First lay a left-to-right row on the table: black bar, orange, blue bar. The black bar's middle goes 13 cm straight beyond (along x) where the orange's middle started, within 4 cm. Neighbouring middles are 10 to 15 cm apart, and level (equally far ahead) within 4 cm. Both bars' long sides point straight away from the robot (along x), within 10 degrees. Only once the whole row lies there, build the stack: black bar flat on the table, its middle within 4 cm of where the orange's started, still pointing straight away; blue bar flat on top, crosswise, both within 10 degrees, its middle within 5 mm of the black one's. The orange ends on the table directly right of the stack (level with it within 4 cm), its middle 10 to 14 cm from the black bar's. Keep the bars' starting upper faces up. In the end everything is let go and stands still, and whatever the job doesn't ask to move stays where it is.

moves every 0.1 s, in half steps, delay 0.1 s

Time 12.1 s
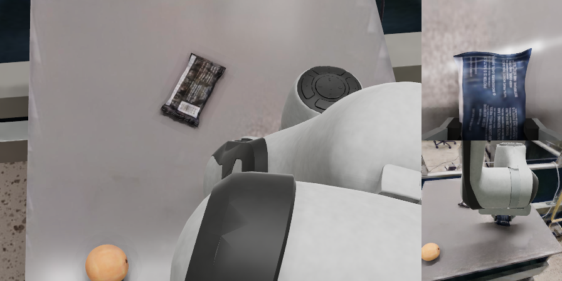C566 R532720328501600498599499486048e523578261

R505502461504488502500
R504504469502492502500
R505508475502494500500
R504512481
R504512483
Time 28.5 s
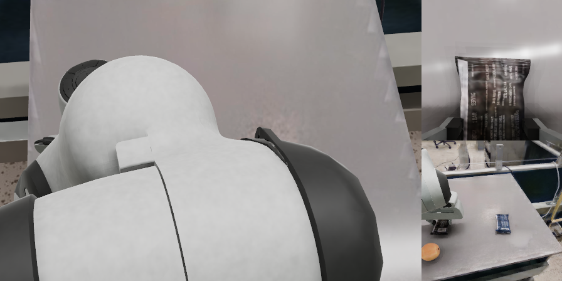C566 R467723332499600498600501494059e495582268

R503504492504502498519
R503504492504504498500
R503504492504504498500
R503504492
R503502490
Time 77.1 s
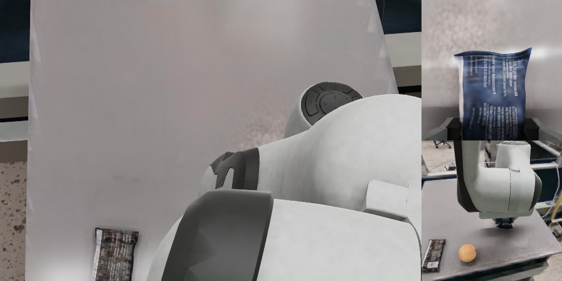C566 R532717323500600500600500498049e520575258

R498506504
R498506504
R498506504
R498506504
R498506504
R498506504
R498498504500496500506
R498492504500492500500
R496480502500482500500
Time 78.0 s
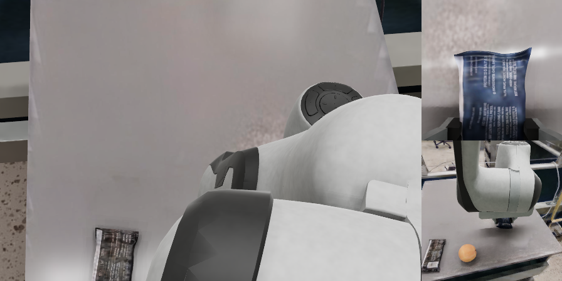C566 R532717323500600500600500499049e520574258

R492470501500472500500
R485458496500462500500
R481448490500456500500
R474448483500452498500
R469450476500448498500
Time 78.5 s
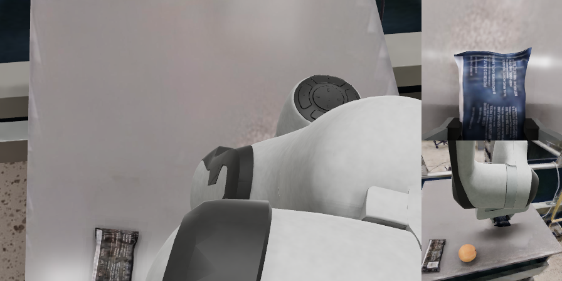C566 R528714325498600500598502521048e519573256

R464458468500446496500
R463462464500446496500
R463468464501446494500
R463472464501446494500
R463474464501446494500
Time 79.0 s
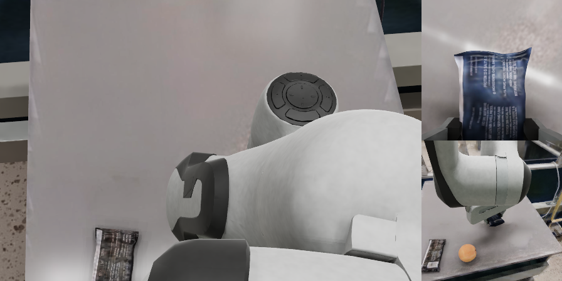C566 R519710321498600500586502552048e517569251

R464478466502446496500
R464480466502446496500
R466480468502446496500
R466482468503446496500
R466482470503446496500
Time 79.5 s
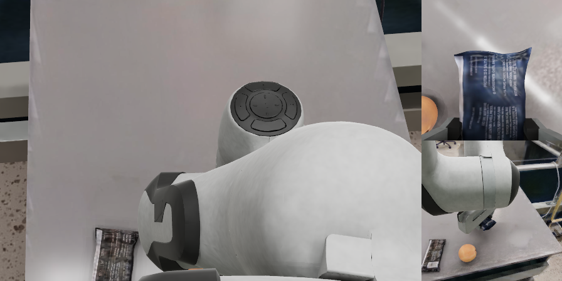C566 R510709317497600498564503577048e515568249

R466484470503446494500
R464484472505446495500
R464486472505446495500
R467486474505448495500
R479486478505462495500
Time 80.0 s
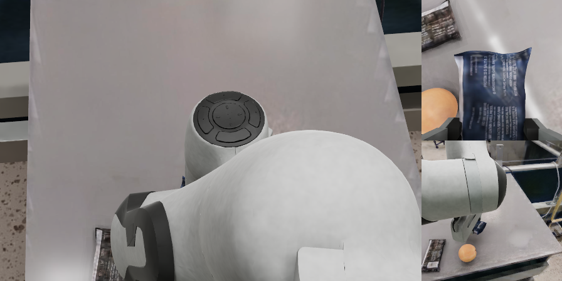C566 R502709314498600498539503592048e513567247

R485486480505468495500
R490486483507470495500
R490486483507472495500
R492486483507474495500
R496486486505482495500
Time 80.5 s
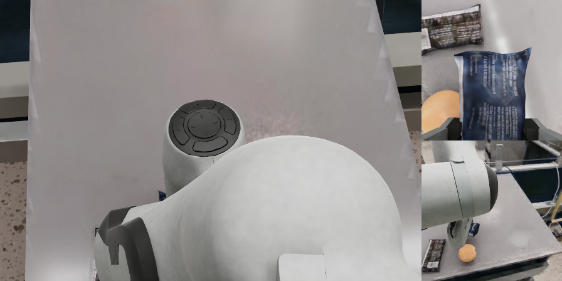C566 R497709312498600498519503598048e512566247

R496484486505484495500
R497484488505484495500
R494486487505482495500
R499486488505486495500
R505486489505490495500
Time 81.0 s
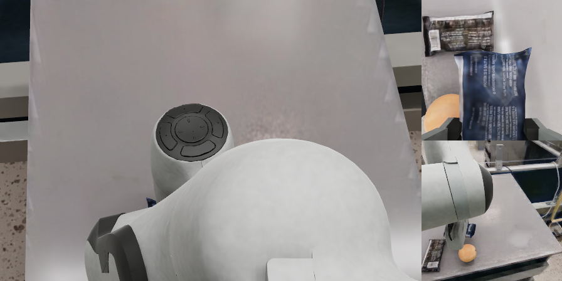C566 R494709311498600498511503599048e511566246

R509486491505494495500
R511486493505496495500
R511486493505496495500
R511488493505496495500
R509488493505498495500
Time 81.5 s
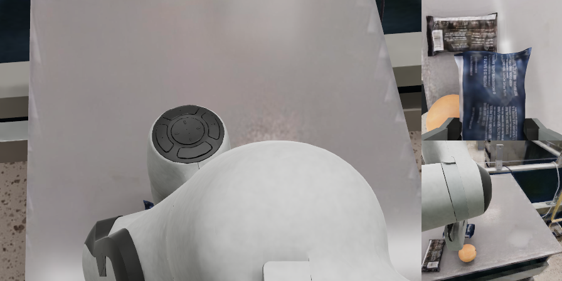C566 R494708310499600498508502600048e511566245

R507490493
R503494496
hold
hold
R497504504
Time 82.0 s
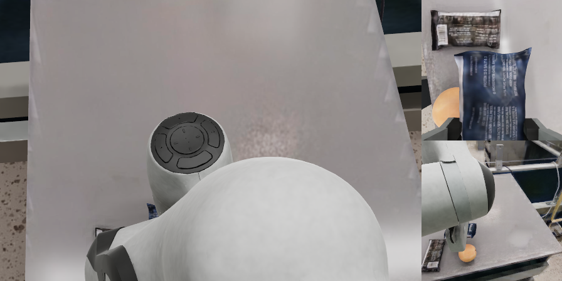C566 R495706309500600500507500600048e510564243

R497504504
R497504504
R497504504
R497504504
R497504504
R497504504
R490496501
R484486498
R456486487
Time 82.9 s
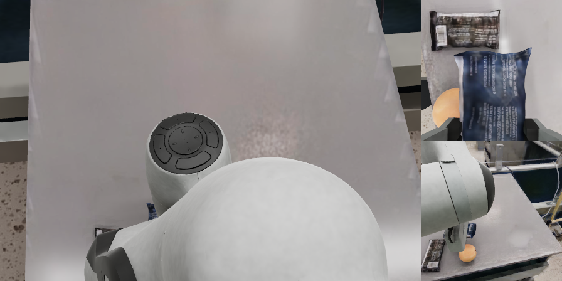C566 R494706309500600500508500600048e509564243

R435486478
R445488476
R438496467
R433502460
R433506460
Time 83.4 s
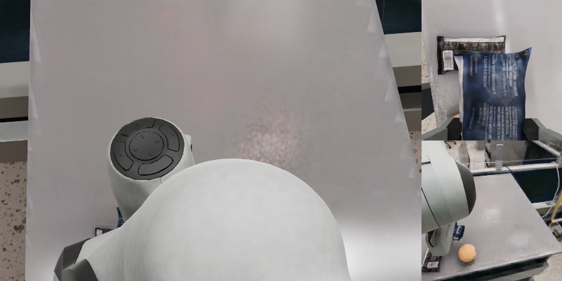C566 R483706306499600500508500600048e506564243

R431520460
R437532465
R454536471
R469548479
R482552488
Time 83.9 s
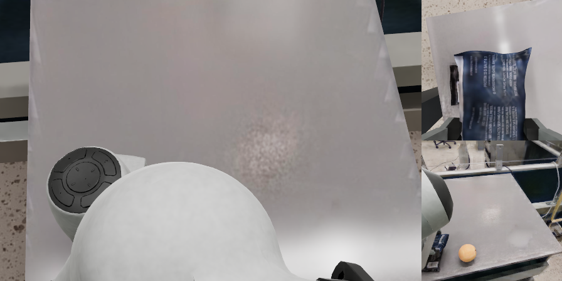C566 R471709300501600501508499600048e503565246

R489552493
R492544499
R495540505
R495534509
R497532510
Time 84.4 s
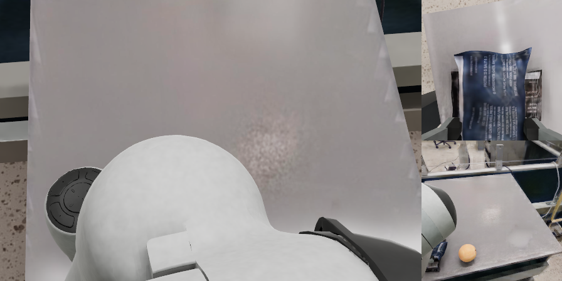C566 R470716298500600500508500600048e502569252

R497532510
R499528508
R499526508
R499526508
R499522508
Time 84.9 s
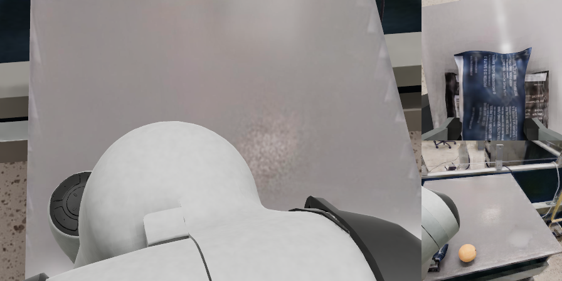C566 R469719298500600500508500600048e501571255

R499518508
R499514508
R501512510
R501510510
R501510508
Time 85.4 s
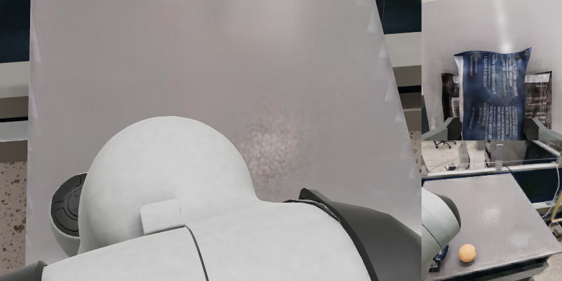C566 R469720299500600500508500600048e500572257

R498508504
R498506502
hold
hold
hold
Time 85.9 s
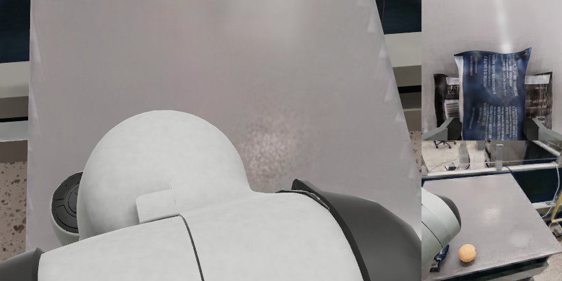C566 R469722300500600500508500600048e499573258

R502496498
R502496498
R502496498
R502496498
R502496498
R502496498
R502496498500498500530
R502496498500498500530
R502496498500498500520
R502496498
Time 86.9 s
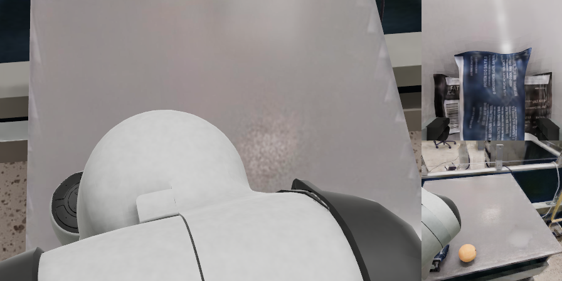C566 R469722300500600500508500600080e499573258

R502496498
R502496498
R502496498
R502496498
R502484498
R502470500
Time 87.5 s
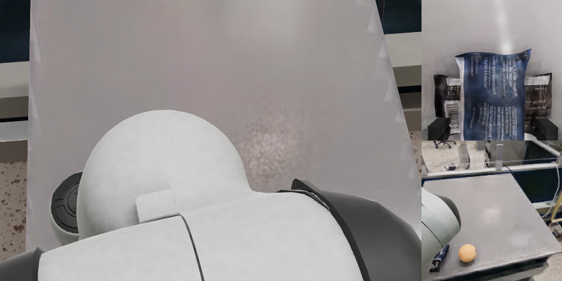C566 R469722300500600500508500600076e500572257

R512440499
R524414495
R539404491
R555404487
R554426483499502494500
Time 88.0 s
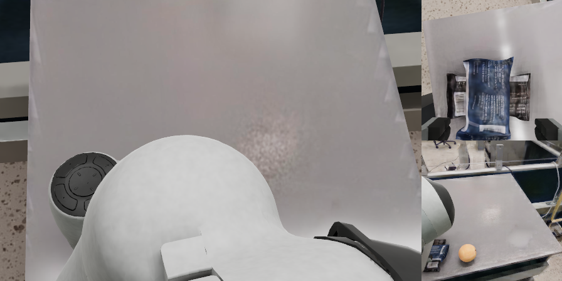C566 R471709301498600500507500600076e503566247

R546448482
R528470483
R510486487
R501494492
R497498494
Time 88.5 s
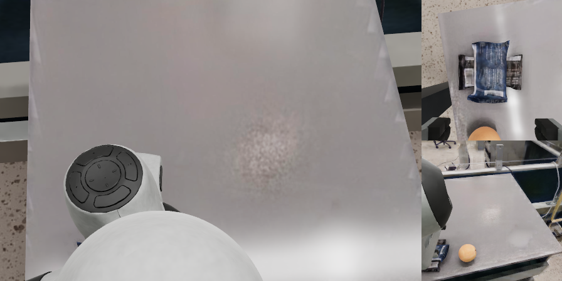C566 R477703299500600502507498600076e501561235

R498500496
R498500496
hold
hold
hold
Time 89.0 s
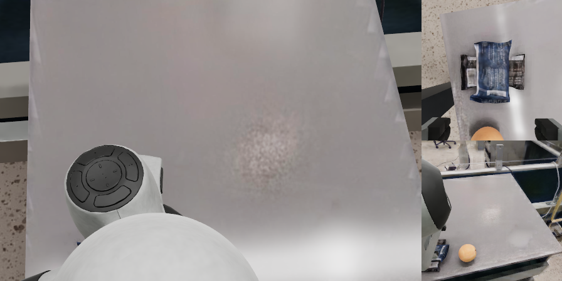C566 R477703299500600500508500600076e501561235

R498496502
R498496502
R498496502
hold
hold
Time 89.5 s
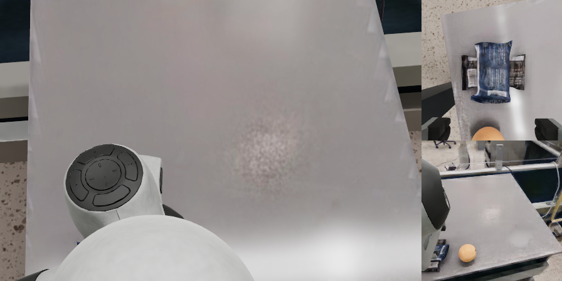C566 R477703299500600500508500600076e501561234

hold
hold
hold
hold
hold
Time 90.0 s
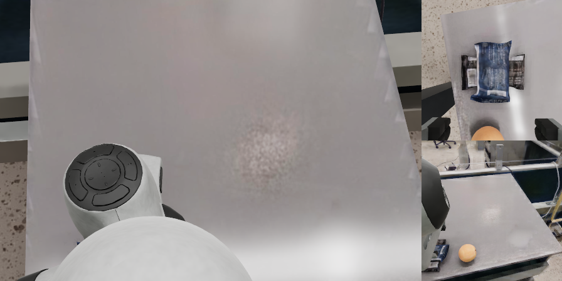C566 R477702299500600500508500600076e501561234

hold
hold
hold
hold
hold
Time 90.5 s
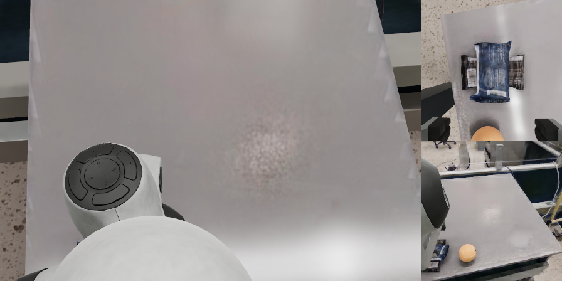C566 R477702299500600500508500600076e501561234

hold
hold
hold
hold
hold
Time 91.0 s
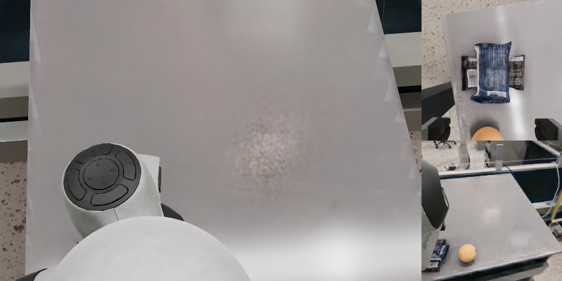C566 R477702299500600500508500600076e501561234

done
